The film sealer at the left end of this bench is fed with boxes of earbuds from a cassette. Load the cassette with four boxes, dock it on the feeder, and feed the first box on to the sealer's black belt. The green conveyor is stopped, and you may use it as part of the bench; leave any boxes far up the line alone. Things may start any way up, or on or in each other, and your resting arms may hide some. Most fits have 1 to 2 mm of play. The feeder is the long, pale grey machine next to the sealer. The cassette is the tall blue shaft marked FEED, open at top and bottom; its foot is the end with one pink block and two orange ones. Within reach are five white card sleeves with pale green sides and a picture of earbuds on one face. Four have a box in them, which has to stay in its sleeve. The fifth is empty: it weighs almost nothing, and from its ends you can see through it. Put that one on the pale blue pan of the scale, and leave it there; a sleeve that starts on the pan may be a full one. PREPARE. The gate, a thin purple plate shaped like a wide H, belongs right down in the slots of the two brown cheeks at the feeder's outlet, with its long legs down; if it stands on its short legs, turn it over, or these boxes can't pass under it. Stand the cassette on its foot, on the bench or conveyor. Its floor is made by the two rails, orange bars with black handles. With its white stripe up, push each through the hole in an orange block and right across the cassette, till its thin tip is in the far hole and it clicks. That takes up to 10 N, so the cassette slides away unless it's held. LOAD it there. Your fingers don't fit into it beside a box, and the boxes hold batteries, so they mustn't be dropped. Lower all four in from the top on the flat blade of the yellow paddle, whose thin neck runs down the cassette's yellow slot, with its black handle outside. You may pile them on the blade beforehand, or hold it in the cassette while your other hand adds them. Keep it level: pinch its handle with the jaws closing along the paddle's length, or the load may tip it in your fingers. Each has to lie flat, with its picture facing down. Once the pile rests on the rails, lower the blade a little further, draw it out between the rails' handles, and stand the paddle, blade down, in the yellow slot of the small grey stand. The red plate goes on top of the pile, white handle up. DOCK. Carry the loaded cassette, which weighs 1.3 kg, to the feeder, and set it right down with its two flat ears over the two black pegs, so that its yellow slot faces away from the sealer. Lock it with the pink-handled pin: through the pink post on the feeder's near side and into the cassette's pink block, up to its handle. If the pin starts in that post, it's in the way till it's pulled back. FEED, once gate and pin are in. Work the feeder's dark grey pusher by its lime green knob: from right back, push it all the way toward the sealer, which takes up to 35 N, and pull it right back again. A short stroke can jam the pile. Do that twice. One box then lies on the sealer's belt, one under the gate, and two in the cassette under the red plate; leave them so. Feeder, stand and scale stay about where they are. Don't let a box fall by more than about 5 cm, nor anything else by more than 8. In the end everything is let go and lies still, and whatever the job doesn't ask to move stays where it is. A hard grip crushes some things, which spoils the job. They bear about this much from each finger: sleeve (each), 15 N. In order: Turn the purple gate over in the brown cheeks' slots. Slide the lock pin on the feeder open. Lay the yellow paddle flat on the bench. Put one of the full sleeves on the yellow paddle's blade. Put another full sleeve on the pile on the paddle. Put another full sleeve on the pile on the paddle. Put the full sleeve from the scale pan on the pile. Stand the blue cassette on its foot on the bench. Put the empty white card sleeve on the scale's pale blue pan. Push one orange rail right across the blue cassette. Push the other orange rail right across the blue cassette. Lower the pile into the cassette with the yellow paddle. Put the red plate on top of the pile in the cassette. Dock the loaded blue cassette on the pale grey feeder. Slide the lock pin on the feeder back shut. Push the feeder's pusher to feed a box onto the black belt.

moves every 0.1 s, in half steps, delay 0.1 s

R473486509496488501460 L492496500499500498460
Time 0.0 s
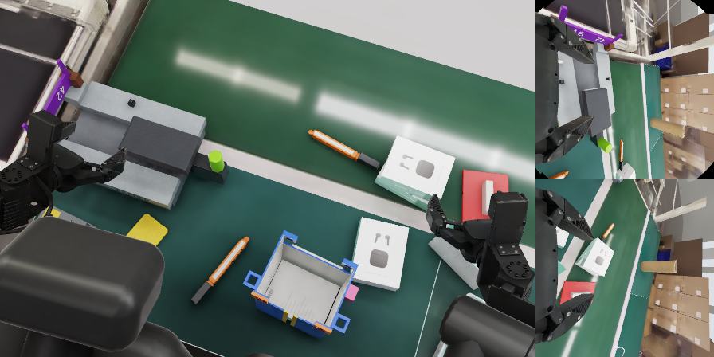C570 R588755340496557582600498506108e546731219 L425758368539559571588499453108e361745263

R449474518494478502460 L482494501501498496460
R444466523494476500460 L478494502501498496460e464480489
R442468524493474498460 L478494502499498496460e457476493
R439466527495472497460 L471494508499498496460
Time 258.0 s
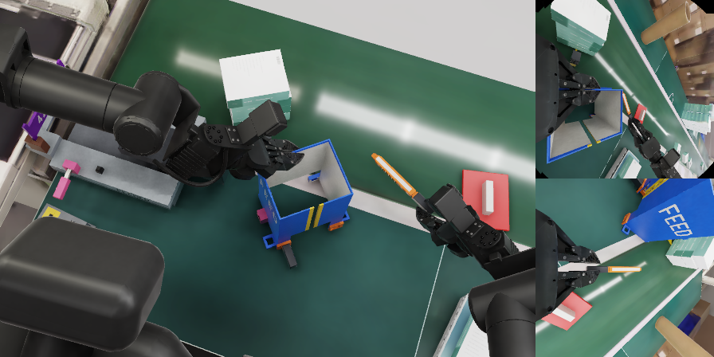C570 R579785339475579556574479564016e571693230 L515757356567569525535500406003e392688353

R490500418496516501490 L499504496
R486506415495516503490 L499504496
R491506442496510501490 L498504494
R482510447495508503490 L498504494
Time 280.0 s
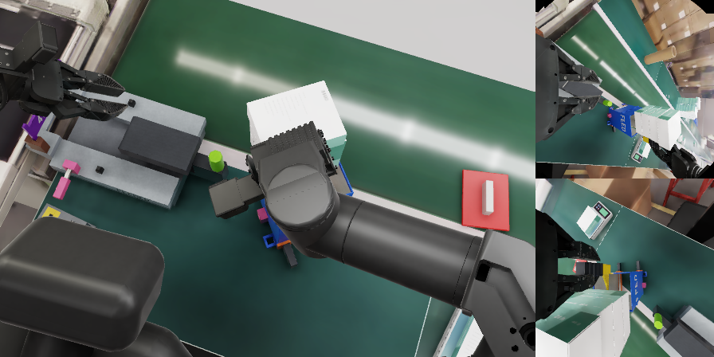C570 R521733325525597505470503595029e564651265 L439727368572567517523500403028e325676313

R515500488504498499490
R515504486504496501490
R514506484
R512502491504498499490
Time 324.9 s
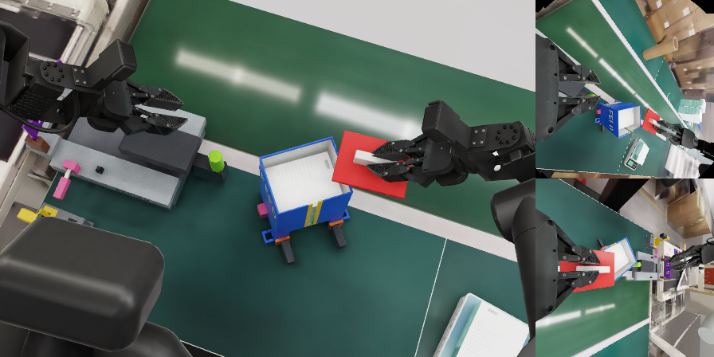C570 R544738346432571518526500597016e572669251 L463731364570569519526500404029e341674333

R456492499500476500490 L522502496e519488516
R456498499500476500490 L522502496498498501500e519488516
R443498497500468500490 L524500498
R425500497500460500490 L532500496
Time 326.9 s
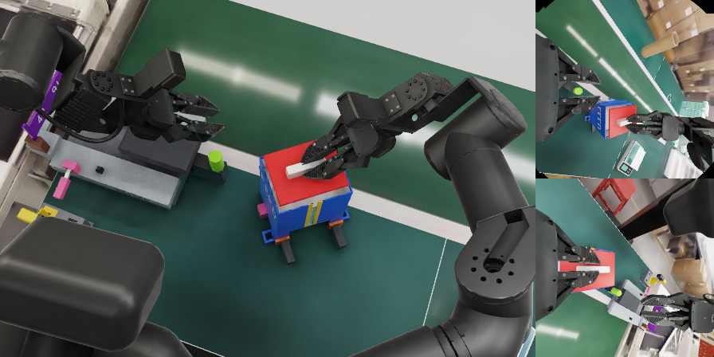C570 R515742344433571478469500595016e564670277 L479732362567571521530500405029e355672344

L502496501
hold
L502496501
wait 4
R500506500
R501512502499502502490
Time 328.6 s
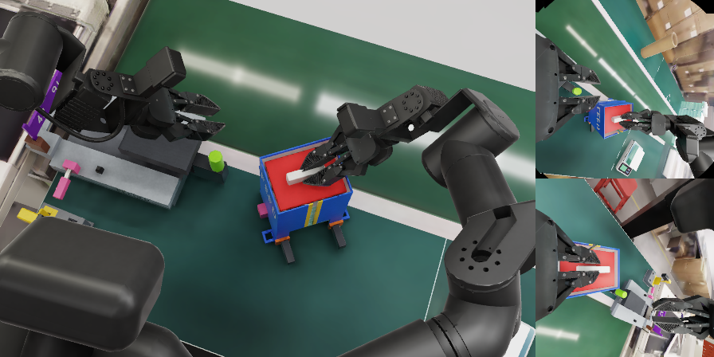C570 R515751344432570478470500595016e563675280 L479732362568570522530500405029e356672344

R500512500
R500512500
R500514500
R500516500
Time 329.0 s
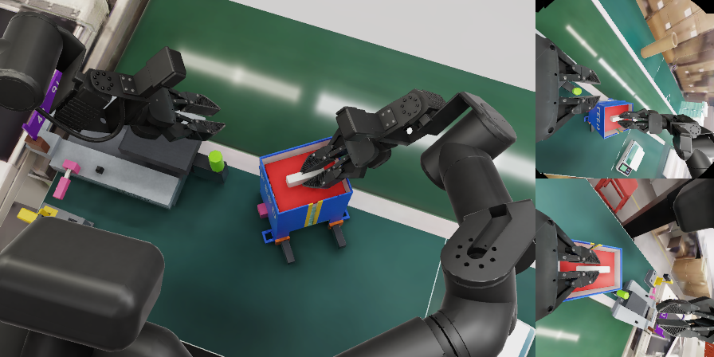C570 R515754344432570478470500595016e562676280 L479732362568570522530500405029e356672344

R500516500
R500510500
R500504500
hold
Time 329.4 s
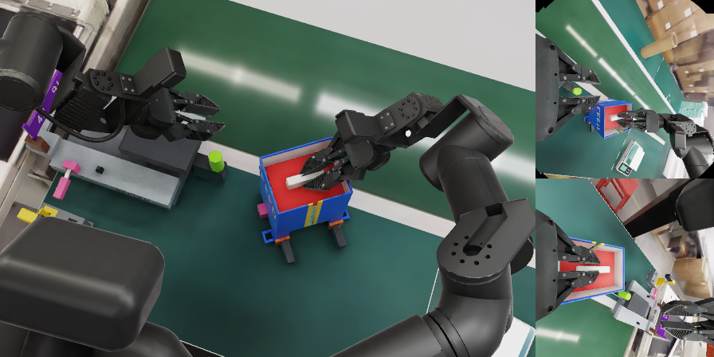C570 R516757344432570478470500595016e562678281 L479732362568570522530500405029e356672344

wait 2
R500500500500500500527 L515512494
R500500500500500500527 L532522487
R501498502500500500524 L537530482
R502494501502500499510 L537528484
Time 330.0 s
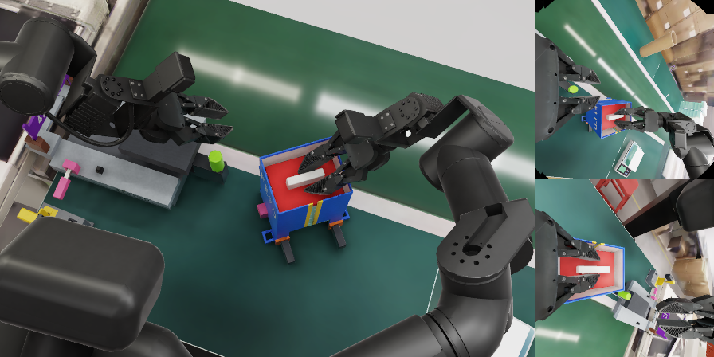C570 R516757344432570478470500595036e562678281 L483733361568570522530501405029e359673346

R519478507 L538526486
R536462511 L537526484
R542452518 L535528484
R540452518 L538526486
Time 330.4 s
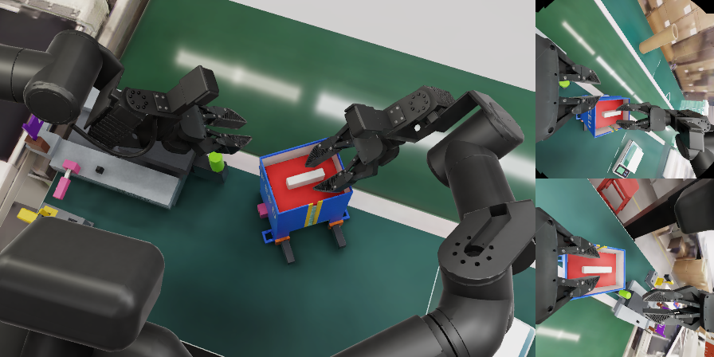C570 R519753345433571478469500595042e562677281 L490737358568570522530501405029e366674349

R543452505 L534524487
R542456495 L528520488
R539460492 L521518492
R526472495 L513514494
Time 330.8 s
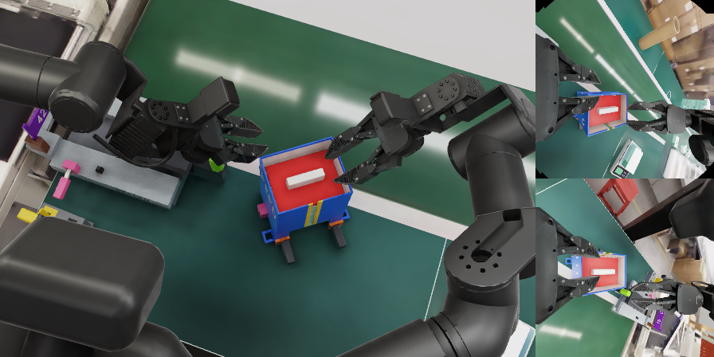C570 R528743345433571478469500595042e563675280 L498741356568570522530500405029e374677351

R519478495 L510510497
R519478493 L510510497
R519478495 L512508497
R516482498e498486501 L507510496
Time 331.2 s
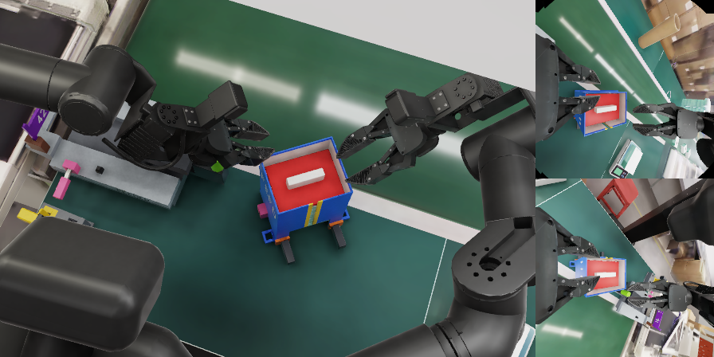C570 R531740344433571478469500595042e564674278 L500742355568570522530500405029e377678352

R512486497e497486503 L506508498
R513492494 L506508498
R511490495 L506506498
R512488497 L505508497
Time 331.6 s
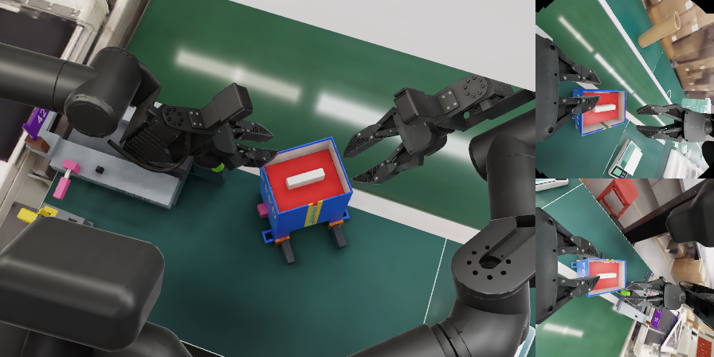C570 R534737343433571479469500595042e564672277 L502743355568570522530501405029e379678352

R512490497 L504508499
R506494498 L502506499
R504496499 L500504500
L498504499
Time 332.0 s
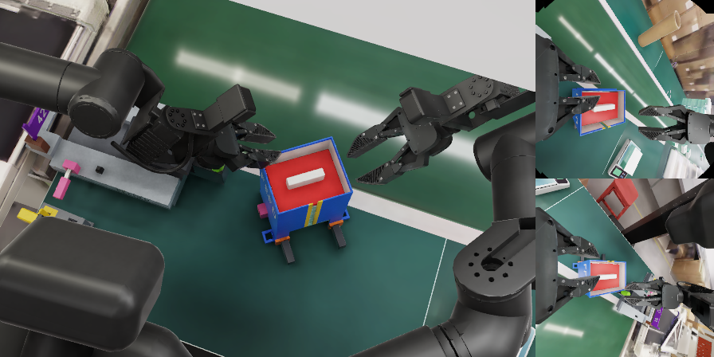C570 R536736343433571479470500595042e564671277 L503743354568570522530500405029e380679353

L498504499
L498504501
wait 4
L518518504
L534534510
L525526502
L522522505
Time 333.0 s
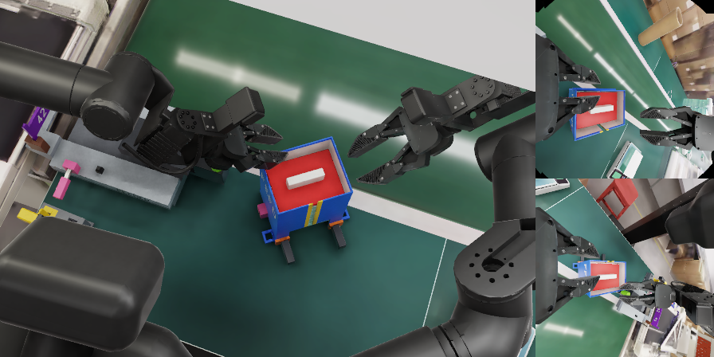C570 R536735343433571479470500595042e564671277 L506747355568570522530501405029e383680353

L527522507
L526528503
L515516500
L513512501
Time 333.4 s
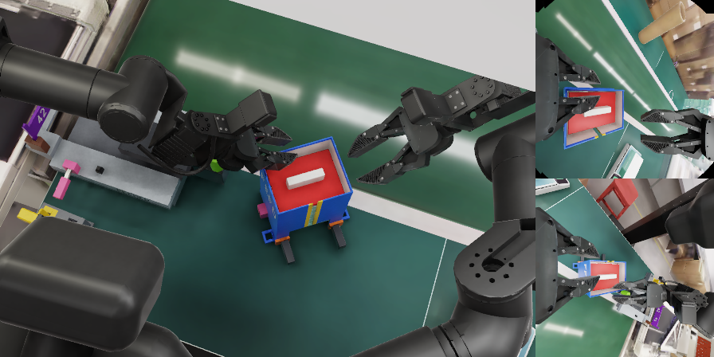C570 R536735343433571479470500595042e564671277 L511752357568570522530500405029e388683353

L515512502
L515514502
L513512501
L511510501
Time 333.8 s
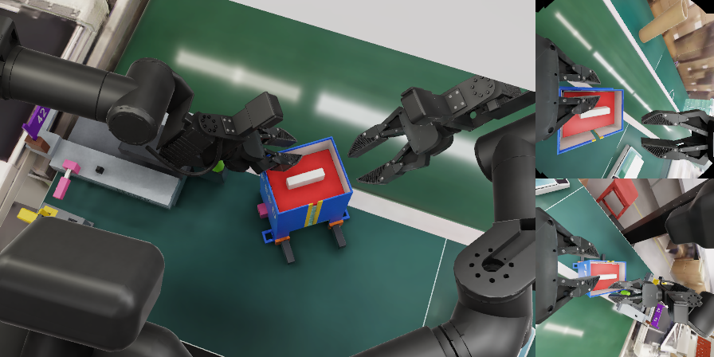C570 R536735343433571479470500595042e564671277 L513754357568570522530500405029e390684353

L511510501
L511510501
L510506499
L506502498
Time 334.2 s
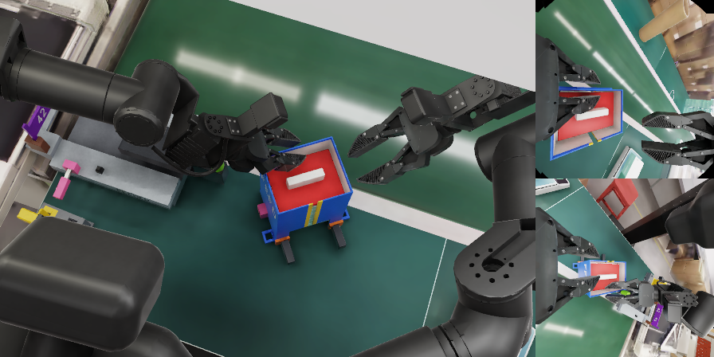C570 R536735343433571479470500595042e564671277 L515756358568570522530500405029e392685353

hold
hold
hold
L502500499499500498472
L502500499499500498472
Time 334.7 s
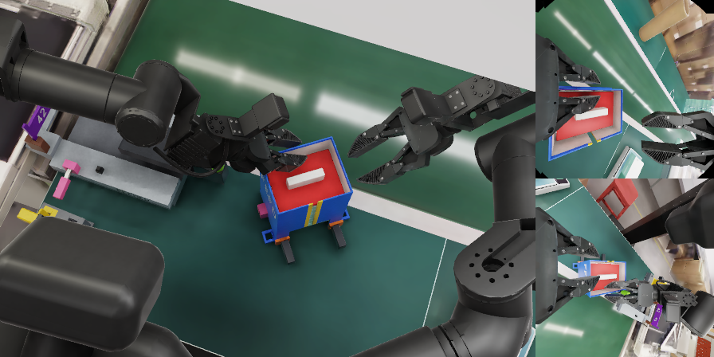C570 R536735343433571479470500595042e564671277 L516756358568570522530500405025e393685353

L498502501500500500480
hold
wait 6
R500500500498500501510 L501480504502500499498
R500500500498500501510 L502458508
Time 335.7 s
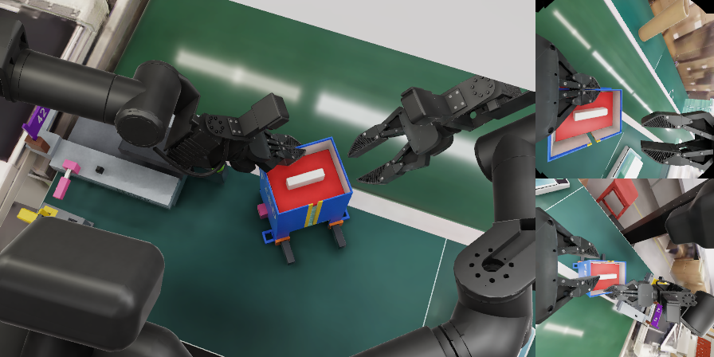C570 R536735342432571479470500595043e564671277 L515756358568570522530500405003e393685353

R498502501500500500508 L504448507
L513442509505500495498
L498430499504500493498
L474424488504500493498
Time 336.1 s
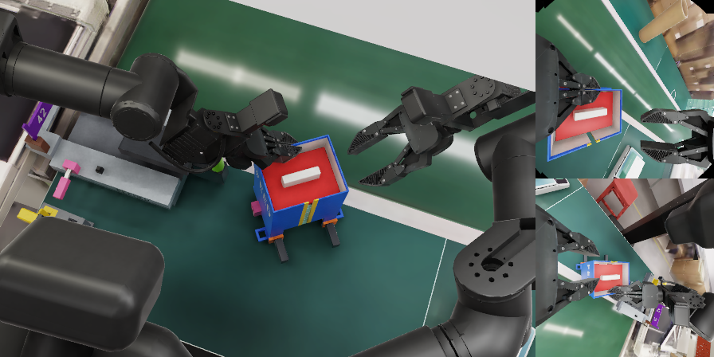C570 R536735343432570479470500595051e564671277 L513753358566572522530501405003e392682353

L478438489502500493498
Re494490508 L479438491504500493498
Re494490508 L470430489504500493498
L480438493502500493498
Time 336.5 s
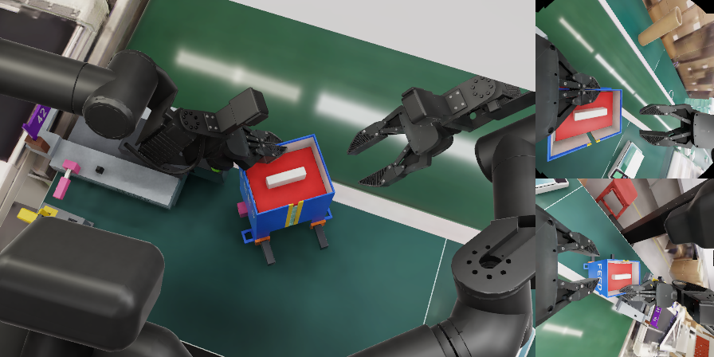C570 R536735342432570479470500595051e564671277 L505744354567571522530502405003e383678353

L478438495502498493498
L467432492505498495498
L476442494505500495498
L477440498504498493498
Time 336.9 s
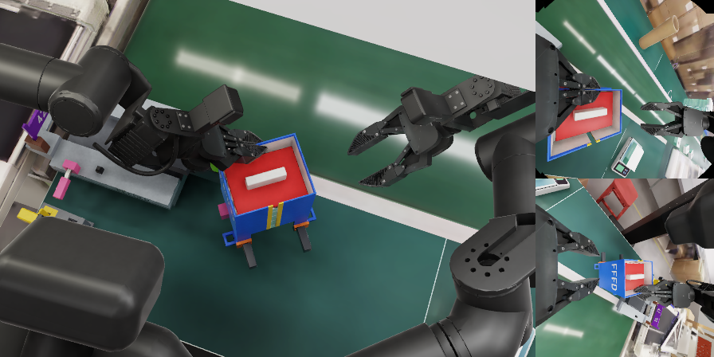C570 R536735342432571478470500595051e564670278 L497737351566571522530502405003e375674351

L464434497502496493498
L473442499505498495498
L474442505505498495498
Re494490508 L462438504504496493498
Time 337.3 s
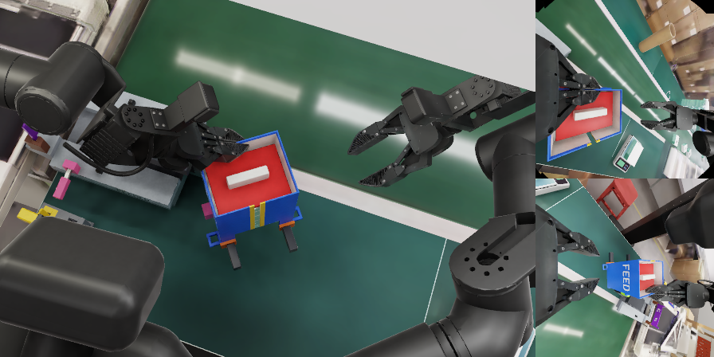C570 R536735342432571479470500595051e563670278 L489730349566571523531502405003e367671349

Re494490510 L470444506504496493498
R476518504498508501500 L475448509505496495498
R450530513500518506500 L470448510503494495498
R442534507498516509500 L466446513505494495498
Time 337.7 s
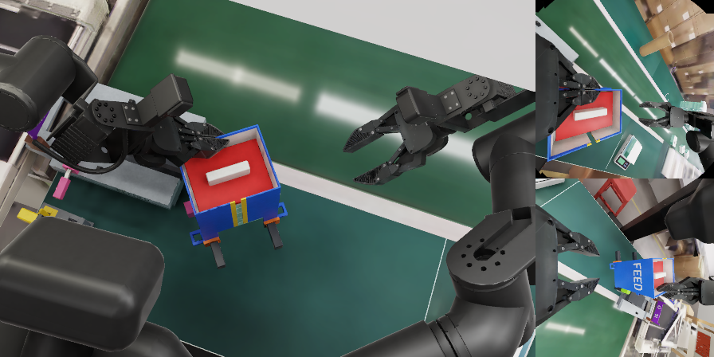C570 R532737344431570482474499597051e563668278 L481724349566571525533502406003e359669345

R444534507498518509500 L468444519505492495498
R440536510498520509500 L464446522505492495498
R444534507498518509500 L465448524505492495498
R444534507498518509500 L467450530503490495498
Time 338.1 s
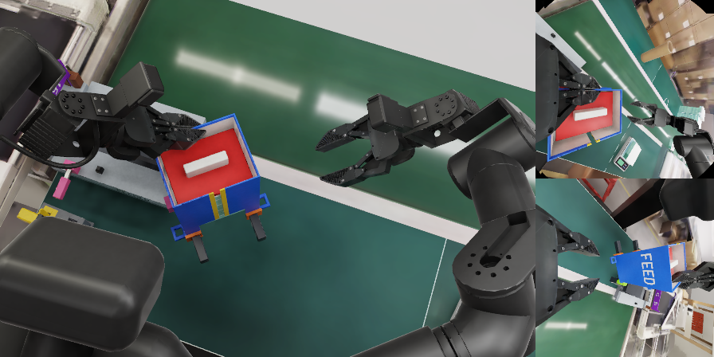C570 R520744348425566492488498599051e564668276 L472718351565571528538503407003e350666340

R440538508498518509500 L465450532503488495498
R443538505498518509500 L466450536505488495498e465484468
R441538503498518509500 L465452540505486495498
R439540506499520511500 L463458541503484495498
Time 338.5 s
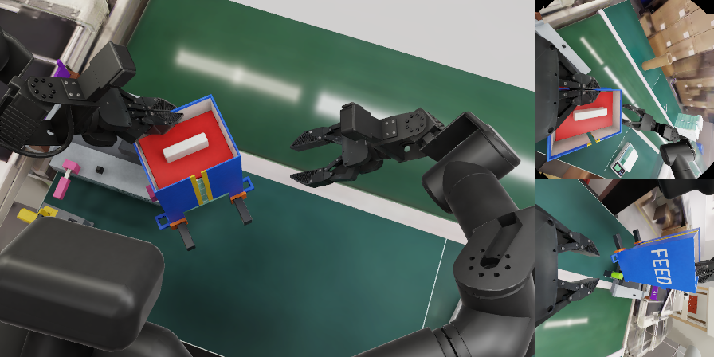C570 R509751351421561504502496600051e565669275 L464712355563571533544503410003e344665335

R443540503496518509500 L465462540503484495498
R443540503496518509500 L466462544503484495498
R438538506497520511500 L465464547503482495498
R439540504497518511500 L465464547505482495498
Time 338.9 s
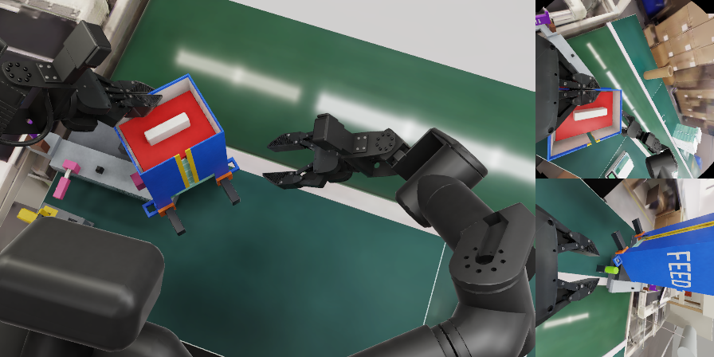C570 R497758354419557515516496599051e564672276 L456709361559571538552502415003e339665330

R439540506496518509500 L463468547505482497498
R438540508496520509500 L460474544503482497498
R439538506496518509500 L462476543501482496498
R464524497498510507500 L455478547503478495498
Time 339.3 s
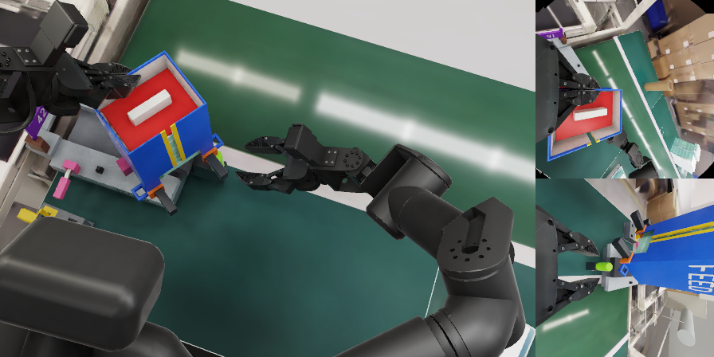C570 R485765357419552527530498595051e563676279 L447707369554571545562503421003e335666326

R488512493 L447482551503474495498
R501504498 L461482539503482495498
L463492533501482496498
L453504533501480498498
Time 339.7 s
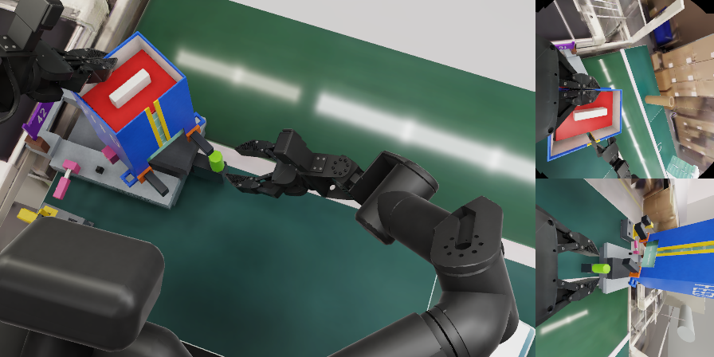C570 R482767357418550528532499595051e562678281 L438707375548571551572502430003e331669322

L459504532501482498498
L460504527503482495498
L450506530503478495498
L458502528503482497498
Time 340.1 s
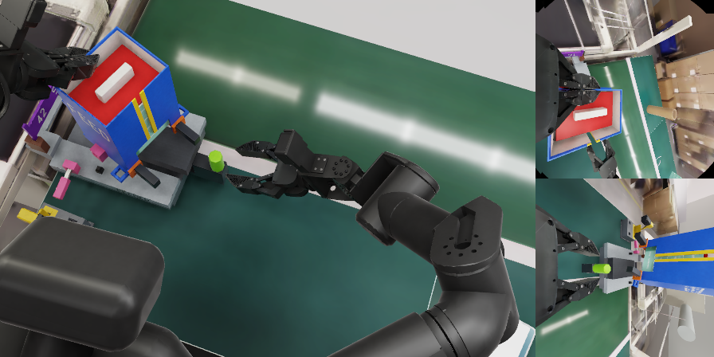C570 R482767357418550528532499595051e562678281 L428712380541572556579502439003e327672317

L463506524503484495498
L455514524502482493498
L459510523503484495498
L463512518503486495498
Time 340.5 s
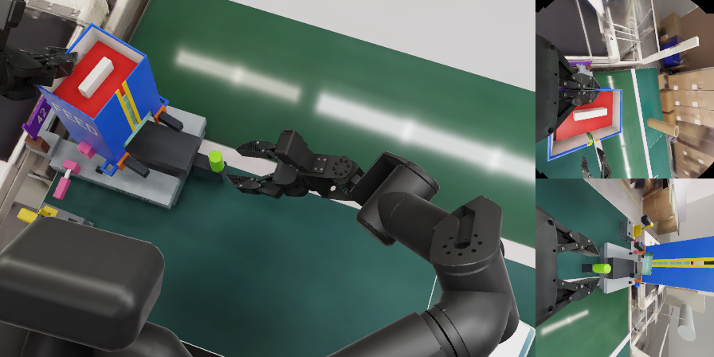C570 R482767357418550528532499595051e562678281 L418717383535572560586502448004e324675311

L458518520505484495498
L460516519503484497498
L467514515503486495498
L471516514503488495498
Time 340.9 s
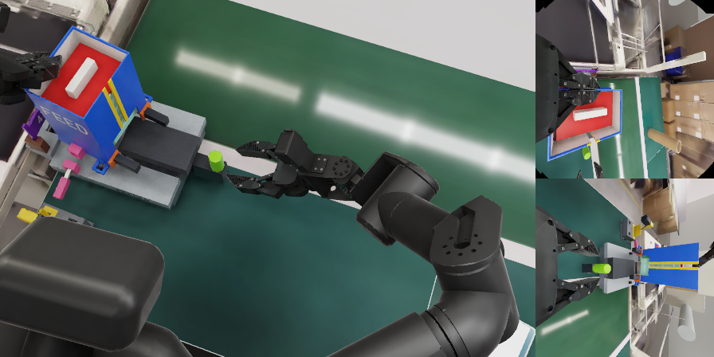C570 R482767357418550528532499595051e562678281 L410723385530571563590502456004e321678304

L461518517503486497498
L481502513503492497498
L489498511503494495498
L485502514503494497498
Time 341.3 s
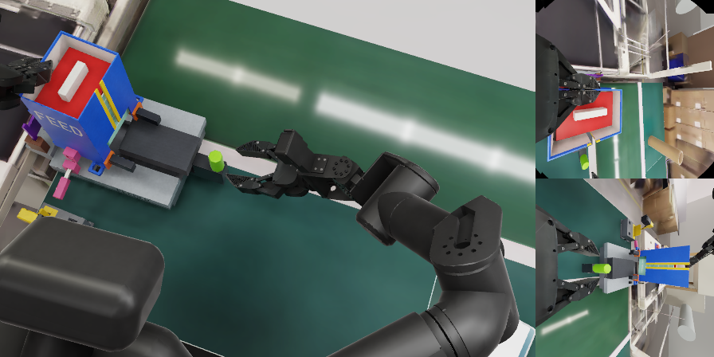C570 R482767357418550528532499595051e562678281 L404728386526572565592501461004e320680300

L481504513503492497498
L485500512505494497498
L492494510505494497498
L493494512503496497498
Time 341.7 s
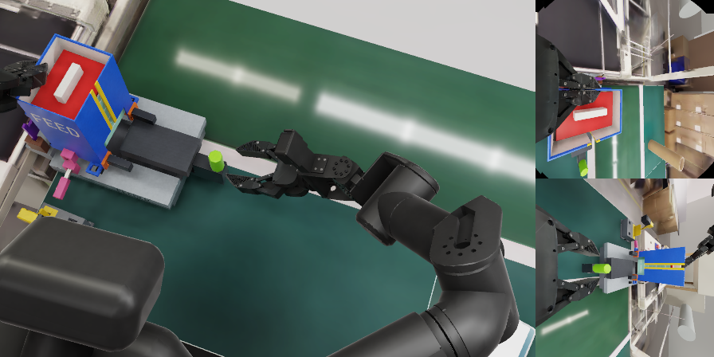C570 R482767357418550528532499595051e562678281 L401731386525571565593501464004e319681297

L491494513503496497498
L489496513503494497498e498512494
L489494513504494499498e498512494
L495486514506496498498
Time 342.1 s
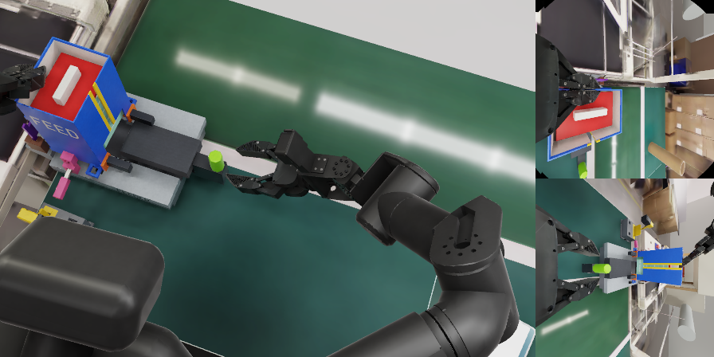C570 R482767357418550528532499595051e562678281 L399733386524572565594500466003e319683296

L497482513506498498498
L499484513
L501482512
L501482512
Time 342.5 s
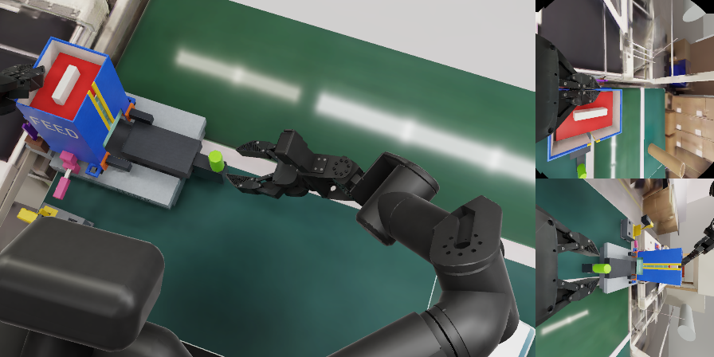C570 R482767357418550528532499595051e562678281 L399734386523572566594500467003e319683296

L501482512
L501486510
L502490506
L501492504
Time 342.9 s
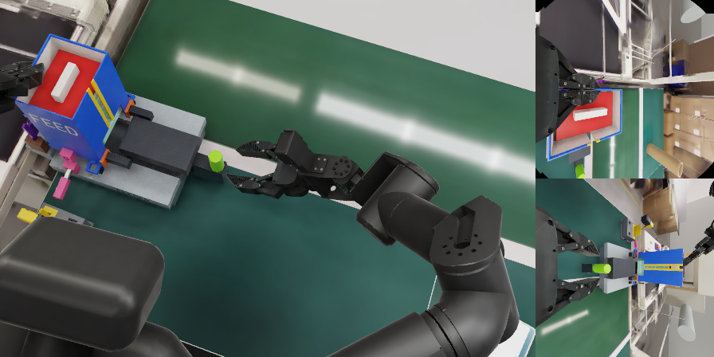C570 R482767357418550528532499595051e562678281 L399733387523571567594500467003e319683296

L501494504
L501496502
hold
hold
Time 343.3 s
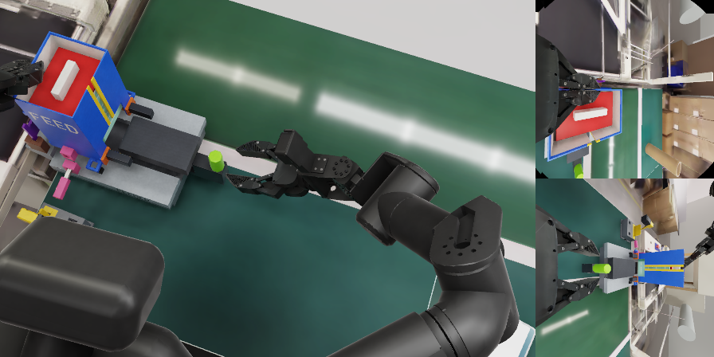C570 R482767357418550528532499595051e562678281 L399732388523570567594500467003e319683296

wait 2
L498508501
L498516499496500501498
L495524497495498503498
L497522495
L499518496
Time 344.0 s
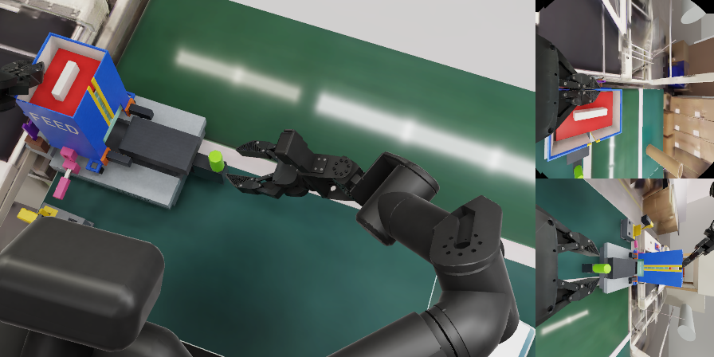C570 R482767357418550528532499595051e562678281 L398733388523571567595500468003e319683296

L501516496
L501520496
L502522493
L500526492
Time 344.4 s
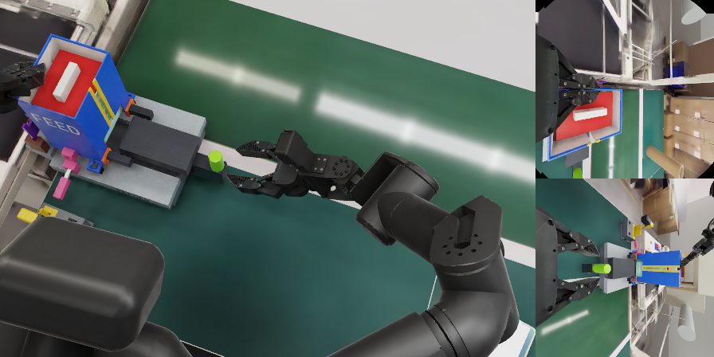C570 R482767357418550528532499595051e562678281 L398735388522571567595501468004e319683296

L500528492
L500530492
L497532490
L498530492
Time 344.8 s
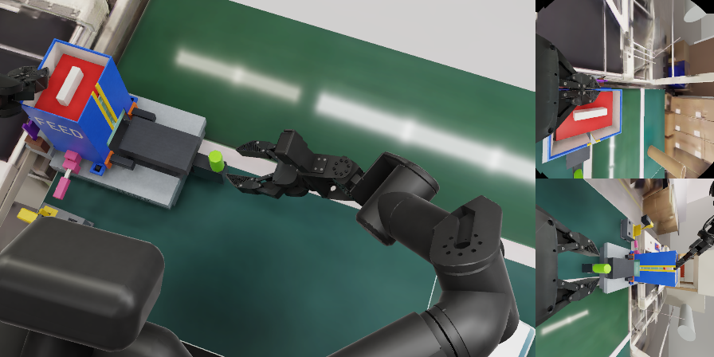C570 R482767357418550528532499595051e562678281 L399738388523571567595500468003e319684296

L498528492
L498522492
L498520492
L498520492
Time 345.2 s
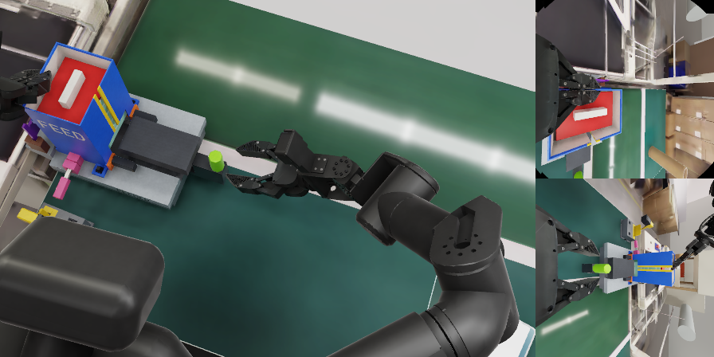C570 R482767357418550528532499595051e562678281 L399741388523571567595500468003e319684296

L498514499498502501498
L499510502500502500498
L498510501
L497510497
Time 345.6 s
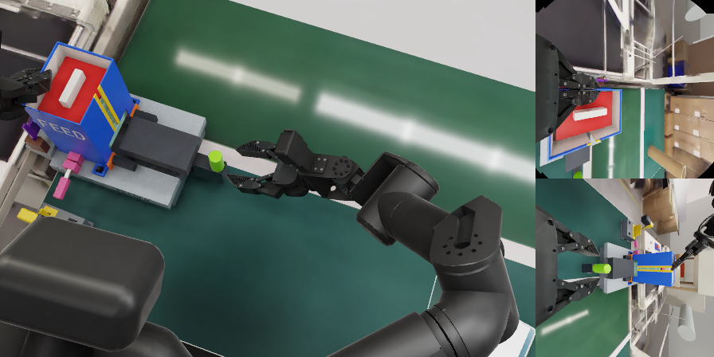C570 R482767357418550528532499595052e562678281 L399741389524570568595500467003e319684296

L497512497
L497512497
L497512495
L497512495
L497512495
L497512497
L498504499501500502527
L499496502501498502527
L490480472499500502522
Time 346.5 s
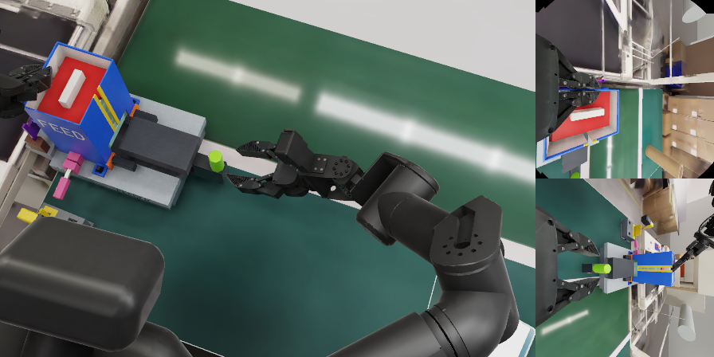C570 R482767357418550528532499595051e562678281 L399739390523568569595500468014e319684295

L483468443497502503508
L475460430
L478456431
L502470468502518506500
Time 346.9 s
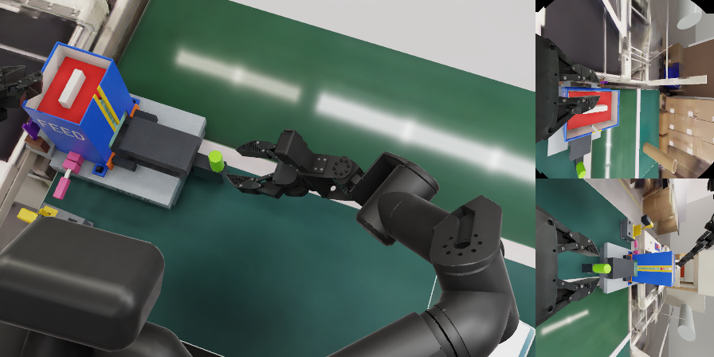C570 R482767357418550528532499595052e562678281 L396729382524568570595499469028e317686288

L528486505507534511500
L537498513507538512500
L536502505507538512500
L536508495507538512500
